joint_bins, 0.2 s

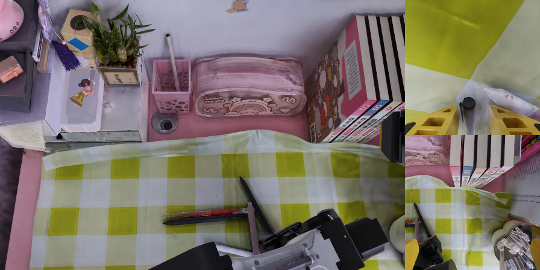R joints -12 78 97 -84 -7 -11, 274 -270 305, 44 3 -90, 1 -100 -3, 94. L joints -70 123 85 -56 -18 84, 182 -106 13, 27 17 -95, -44 90 3, 23. Camera 61 31 813, 39 -1 -92, -2 -100 0

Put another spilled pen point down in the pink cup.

128 128 128 128 128 128 255 128 127 128 129 129 129 61
